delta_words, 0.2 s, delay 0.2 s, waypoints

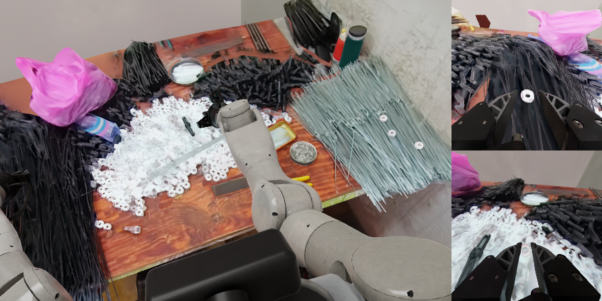R -91 841 711, -42 62 67, 85 0 53, 20. L -633 805 466, -15 65 74, 95 -11 28, 40. Camera 882, -4 83 56, 100 4 0

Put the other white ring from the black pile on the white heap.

R down 1 tipaway 0 open 20 L right 1 up 1 tipaway 0 close 32
